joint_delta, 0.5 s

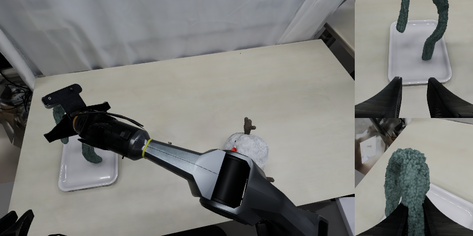R joints 58 137 -126 -17 35 38, 377 236 200, 55 56 -63, 58 -79 -20, 10. L joints -10 14 -30 4 61 -5, 129 296 248, 76 -5 -65, -8 -100 -2, 25. Camera 86 -16 668, 46 -7 -88, -15 -99 0

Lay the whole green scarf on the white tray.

R479552524558526535490 L500500500500500500501
